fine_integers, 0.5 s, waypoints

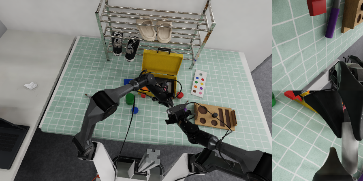R 238 -149 113, 73 24 -64, 46 -87 19, 41. L 268 -130 126, -23 -67 -70, -9 -70 71, 20. Camera -117 40 910, 50 3 -87, 11 -99 3
23755,-14922,11303,-27025,-7985,-13185,4117,26795,-12967,12643,23483,-2246,-2323,1969

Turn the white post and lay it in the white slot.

23763,-14864,11069,-26956,-7921,-13026,0,26808,-12977,12665,23480,-2250,-2316,0
